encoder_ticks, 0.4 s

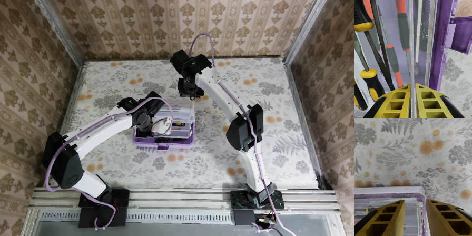R joints 34 124 128 -79 7 39, 388 -45 184, 26 4 -96, -7 -100 -6, 26. L joints -44 89 71 -61 -9 53, 252 125 131, 23 1 -97, -97 3 -23, 2. Camera -150 -38 954, 48 5 -87, 2 -100 -5
2435,3456,3500,1145,2127,2494,26,1552,3060,2851,1349,1945,2648,2

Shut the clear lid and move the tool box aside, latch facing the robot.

2449,3458,3535,1134,2114,2520,26,1542,3056,2851,1340,1949,2630,0
